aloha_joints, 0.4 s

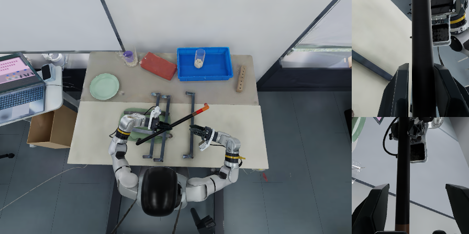R joints -28 -61 -2 10 -81 -69 -48, 276 -119 226, 27 96 9, -52 7 85, 54. L joints -60 38 -22 15 -74 72 -49, 283 -15 203, -11 -97 -23, -70 -9 71, 19. Camera 74 -50 1030, 30 1 -95, 5 -100 0
[-1.054, 0.666, -0.383, 0.254, -1.284, 1.256, -0.850, 0.23, -0.488, -1.065, -0.035, 0.166, -1.422, -1.209, -0.845, 0.66]

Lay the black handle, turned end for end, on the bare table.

[-1.127, 0.618, -0.411, 0.343, -1.282, 1.266, -0.947, 0.00, -0.532, -1.085, -0.017, 0.160, -1.523, -1.179, -0.940, 0.68]
